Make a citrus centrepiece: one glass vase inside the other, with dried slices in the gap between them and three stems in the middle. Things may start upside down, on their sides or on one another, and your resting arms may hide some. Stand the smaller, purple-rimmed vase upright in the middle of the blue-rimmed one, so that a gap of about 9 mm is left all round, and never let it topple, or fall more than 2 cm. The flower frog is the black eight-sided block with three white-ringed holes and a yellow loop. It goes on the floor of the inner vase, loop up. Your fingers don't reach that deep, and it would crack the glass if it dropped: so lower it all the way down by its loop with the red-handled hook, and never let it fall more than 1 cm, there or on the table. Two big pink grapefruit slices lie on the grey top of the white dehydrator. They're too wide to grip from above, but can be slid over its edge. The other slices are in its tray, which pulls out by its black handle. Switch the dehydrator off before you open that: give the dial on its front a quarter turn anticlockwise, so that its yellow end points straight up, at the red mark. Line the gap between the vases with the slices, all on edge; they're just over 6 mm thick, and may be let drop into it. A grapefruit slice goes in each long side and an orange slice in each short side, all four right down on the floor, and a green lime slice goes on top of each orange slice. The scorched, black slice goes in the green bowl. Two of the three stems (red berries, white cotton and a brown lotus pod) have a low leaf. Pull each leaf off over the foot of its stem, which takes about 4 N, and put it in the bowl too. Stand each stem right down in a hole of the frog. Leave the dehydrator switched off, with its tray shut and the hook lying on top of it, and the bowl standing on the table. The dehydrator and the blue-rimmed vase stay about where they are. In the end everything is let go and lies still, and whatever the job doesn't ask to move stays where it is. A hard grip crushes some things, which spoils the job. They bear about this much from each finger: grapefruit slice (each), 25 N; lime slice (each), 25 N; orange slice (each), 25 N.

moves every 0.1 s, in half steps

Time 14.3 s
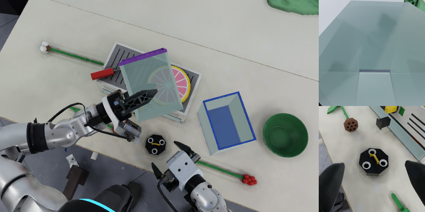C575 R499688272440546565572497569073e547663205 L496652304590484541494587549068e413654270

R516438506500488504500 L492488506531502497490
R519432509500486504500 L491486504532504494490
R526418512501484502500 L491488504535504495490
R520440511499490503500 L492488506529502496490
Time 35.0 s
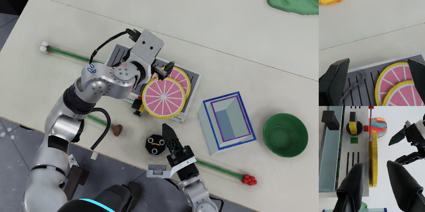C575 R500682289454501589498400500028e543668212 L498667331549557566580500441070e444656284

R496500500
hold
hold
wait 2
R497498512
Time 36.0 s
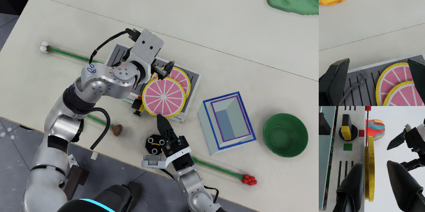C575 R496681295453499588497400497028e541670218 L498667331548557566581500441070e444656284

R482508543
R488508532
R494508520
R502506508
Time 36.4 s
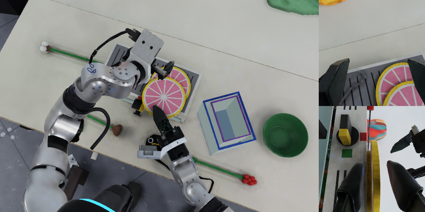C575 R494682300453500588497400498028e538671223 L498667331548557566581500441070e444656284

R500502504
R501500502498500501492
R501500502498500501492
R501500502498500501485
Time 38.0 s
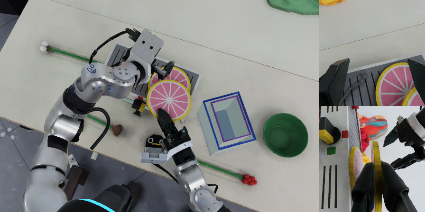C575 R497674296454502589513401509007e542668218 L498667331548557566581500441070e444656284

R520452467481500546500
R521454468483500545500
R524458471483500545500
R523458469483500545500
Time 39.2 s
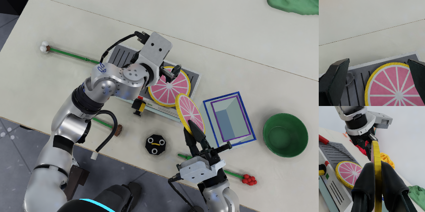C575 R511655285458492590577444531007e545665202 L502670329548561564581499441070e448656284

R553458496491506548500 L534536493491494509500
R556462497491506548500 L532536494491494509500
R539478500493506532500 L519524498494494507500
R540482501493506527500 L519520498494496507500
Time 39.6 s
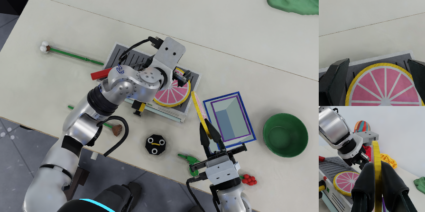C575 R519648284463485592590469531007e545664199 L508676328543567561582498443070e455656283

R540488501492506526500 L519520498496496506500
R542488501491506528500 L523522494494498507500
R529494500493506519500 L514514498498498505500
R527500501494506516500 L506506499
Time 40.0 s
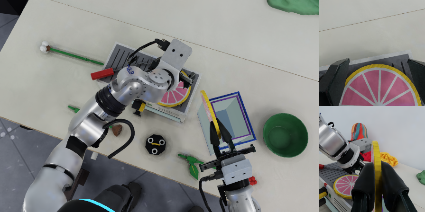C575 R523646284467483593594483530007e545664199 L511678327540570560584499445070e458655282

R527502501495506513500
R528504503494506516500
R525504502493506514500
R525504502493506514500
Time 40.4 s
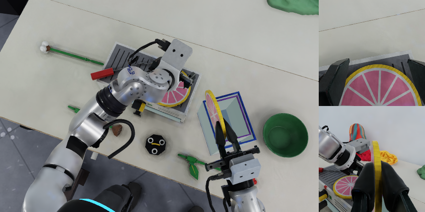C575 R526646284470483594595491529007e545664198 L511679327540570560584500445070e458655282

R527504501493506514500
R525504502494504511500
R518504501496504506500
R512504501
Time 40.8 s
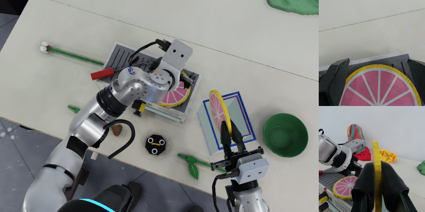C575 R529646285472483595596497528007e545664198 L511679327540570560583500445070e458655282

R507504501
R507504501
R507504501
R507504501
R504502500
hold
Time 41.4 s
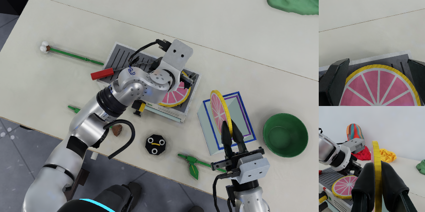C575 R529646285473484595596497527007e545664197 L511679327540569560583500445070e458656282

hold
hold
hold
R499524498 L498518501
R497546499 L499536503
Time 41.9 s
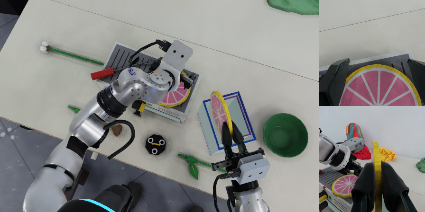C575 R530647284474484595596498527007e545664197 L511679327540569560583500445070e458656282

R501544502 L497536503
R502528504 L498524505
R501524502 L495512504
R498532501 L495508502
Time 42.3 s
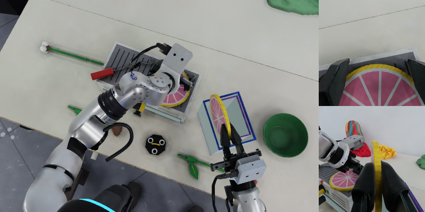C575 R530653285474484595596498526007e542667196 L512683327540569560583500444070e457658281

R498544501 L489508485
R498550501 L482506471
R497554499 L481502458
R496554500 L480504452
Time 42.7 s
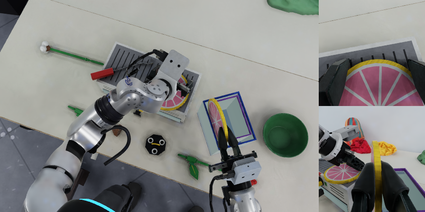C575 R530662284474484595596499526007e539670195 L509683323540568562584501445070e455662280

R496536500 L480504452
R494518501 L481506449
R494506501 L487506462
R494504501 L492508473
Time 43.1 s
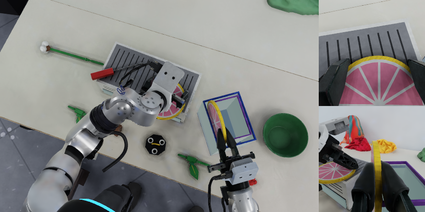C575 R530665284474484595596498526007e537671195 L507683317540568562584501445070e453667277

R494502501 L496508486
R496502500 L496510491
R496500500 L501484506499500498500
L506460517506500495500
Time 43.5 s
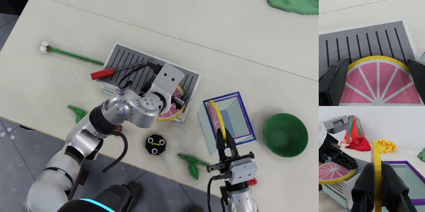C575 R530665284474484595596498526007e537672195 L507681316541567562583500445070e452666277

L483456525507516492500
L455472527506530495500
L431482523502540499500
L431488512498542501500
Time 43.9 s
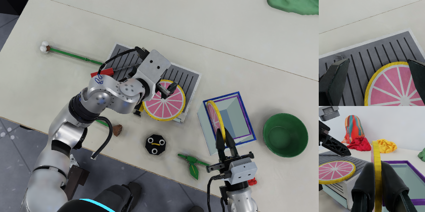C575 R530665284473484595596498527007e537672195 L499675321552563557573501432070e443661281

L443496506496530502500
L441498505494526507500
L435498503492528510500e428446498
L425500508493524514500e429440495
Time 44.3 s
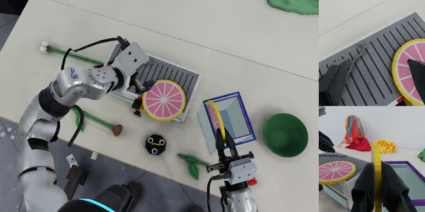C575 R530665284473484595596498527007e537672195 L489674322558567547562502421070e432654282

L429500504489524514492
L428504500486524517492
L428502507489518518484
L432508505487516519484
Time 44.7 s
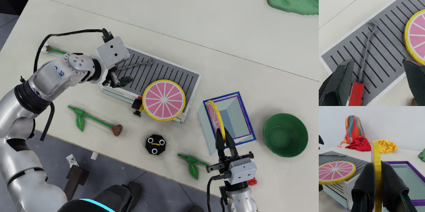C575 R530665284473484595596498527007e537672195 L476673322557575533547503412054e423643280

L438508504488514517484
L438506509490510518489
L450506505491508515494
L459506506492506512500
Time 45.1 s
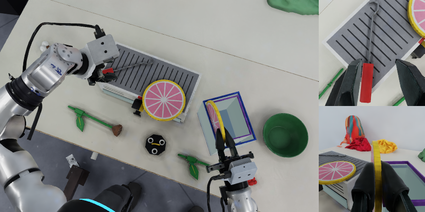C575 R530665284473484595596498527007e537672195 L469674322552582523538502408040e421638279

L461506507492504512500
L467506509493502510500
L468504508495502509500
L470504507495502509500
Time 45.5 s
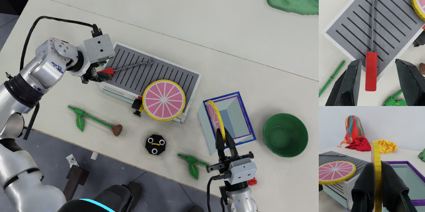C575 R530665284473484595596498527007e537672195 L465675322548586517533500406040e421637279

L471502509497502508500
L471504509497500508500
L477502508498498505500
L484498507
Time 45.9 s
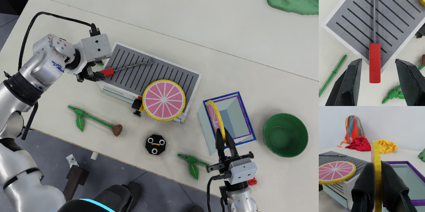C575 R530665284473484595596498527007e537672195 L462675322545588514530500405040e421636280

L490498507
L492498506
L492498506
L492498506
L492498506
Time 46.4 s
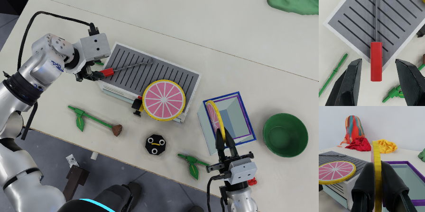C575 R530665284473484595596498527007e537672195 L461675322545588515531500405040e421636279

L495498504
hold
hold
hold
hold
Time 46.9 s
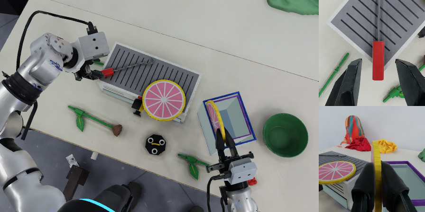C575 R530665284473484595596498527007e537672195 L461675323545588516532500405040e421636279

R500500500501500502512 L507516501
R500500500501500502512 L515530504
R500500500500500500508 L523540507
L527540507500500496500
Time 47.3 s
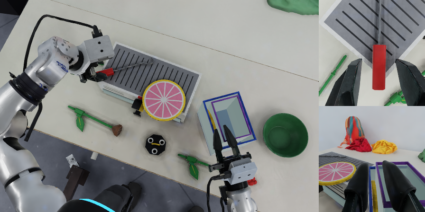C575 R530665284473483595596498527017e537672196 L462681323544589515533500406040e422639280

L520528506
L515514504
L510502502
L507502501
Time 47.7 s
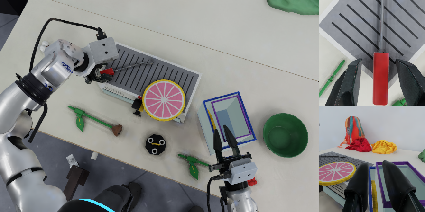C575 R530665284473483595596498527017e537671195 L464684324544588516533500406040e423641281

R505480487 L504500500499502498492
R509458472 L506500499499502498492
R499462474504500485500 L505500498499502498484
R487478486509502472500 L505500498500502500484
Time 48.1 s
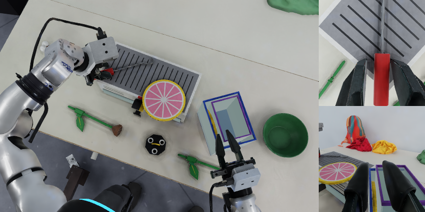C575 R530661281472485595596493527017e539669192 L464684324545588516534500406024e424641281

R479500497511502457500 L504500498500502500484
R472510497511502453500 L502500499500502500487
R469516499511502451510 L502500499500500500489
R467518500511502453510 L502500499500500500493
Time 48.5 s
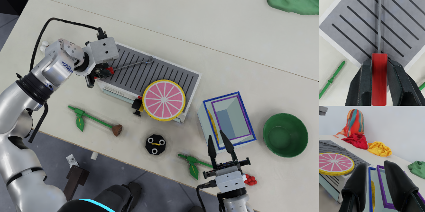C575 R526663281470488595591466525024e538669192 L464684324545588515533500406017e424641281

R466522502511500453507 L502500499500500500493
R464524503511500453500 L502500499500500500493
R465526505511500453500
R465528505511500453500
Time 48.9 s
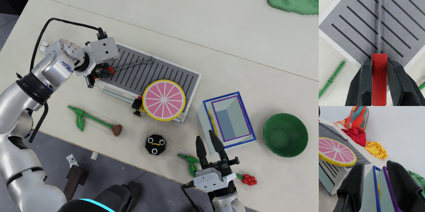C575 R521667281467491594578441522028e538670193 L464684324545588515533500406017e424641281

R465530505511498453500
R465532505512498455500
R465532505514498454500 L497482499
R463532506514496454500 L494464496
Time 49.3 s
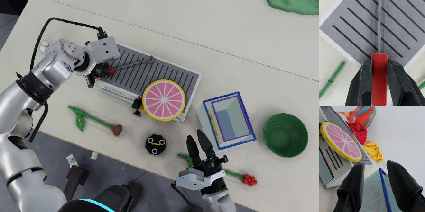C575 R516671282464493593561423518028e537671194 L465683324545588516533500406017e424640281

R463532506514494454500 L491452495
R463532506515494456500 L488452497
R464532508515494456500 L488472499
R462532509516494458500 L489490501
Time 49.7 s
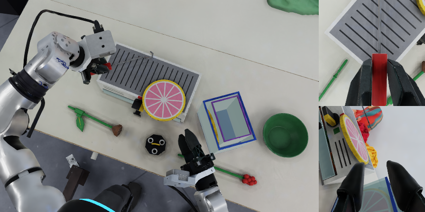C575 R510677284459496591534407511028e536673197 L464675323546587515533499406017e423637281

R474522505511496471500 L492500502
R478520506510496473500 L493500503
R480516505509496476500 L493500503
R477518508510496473500 L495500502
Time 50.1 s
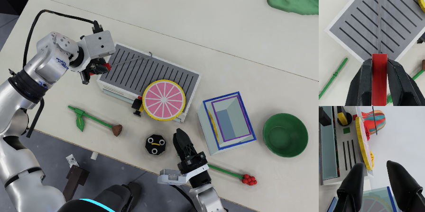C575 R507680285456498590519402507028e536674200 L464675323545588515533499406017e423637281

R485512505506498484500
R486510504507498486500
R486508504507498486500
R484510507508496483500
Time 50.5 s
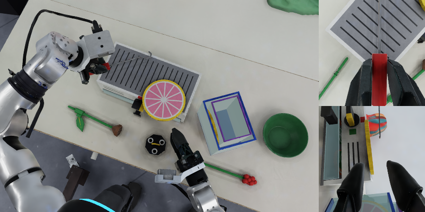C575 R505682286455499589507400503028e535675201 L463675323545588515533500406017e423636281

R484510507508496483500
R484510507506496484500
R488506503505498491500
R493502503
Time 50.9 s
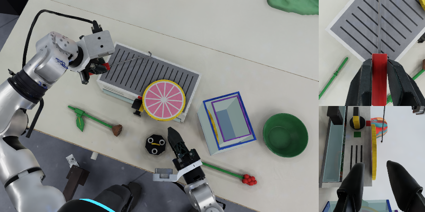C575 R503684287453500588498400500028e535675203 L463675323545588515533500406017e423637281

R496498502
R496498502
R496498500
R496498500
hold
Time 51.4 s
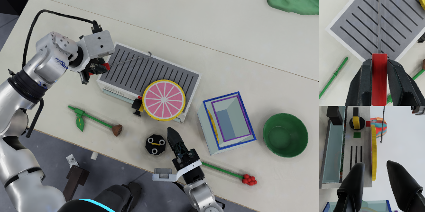C575 R503684287453500588499400499028e535675204 L463675323545588515533500406017e423637281

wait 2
R489498520
R479498540
R472504555
R473510556497502497500
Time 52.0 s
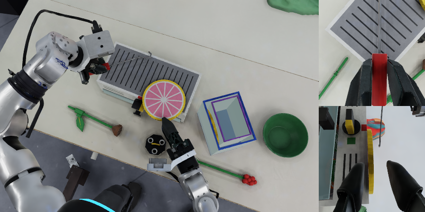C575 R499682293452498588500400497028e533677209 L463675323545588515533500406017e423637281

R483510539496502495500
R492510521
R499508507
R500504504
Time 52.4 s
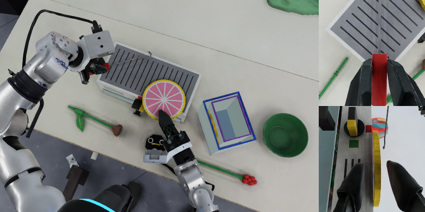C575 R497684298453500588498400499028e531678214 L463675323545588515533500406017e423637281

R499500503500500500492
R498498501500500500492
R498498501500500500485
R498498501500500500487
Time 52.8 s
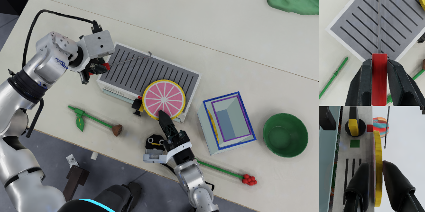C575 R497684298454501589497400500013e531678214 L463675323545588515533500406017e423637281

R498498501500498500489
hold
hold
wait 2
R500480500
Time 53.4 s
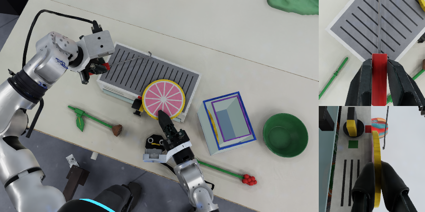C575 R497683298453501588497400499007e531678214 L463675323545588515533500406017e423637281

R500460500
R519434498496500515500
R537416499493500532500
R551412496488500541500
